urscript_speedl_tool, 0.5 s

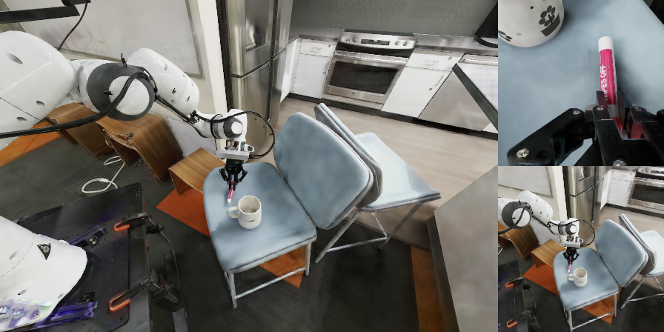R -87 664 519, -10 80 -59, -98 1 17, 17. Camera 695, -1 71 70, 100 1 0

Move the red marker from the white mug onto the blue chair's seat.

speedl(in_tool([0.000, 0.000, 0.001, 0.00, 0.00, 0.00]), a=5)
rq_move(254)
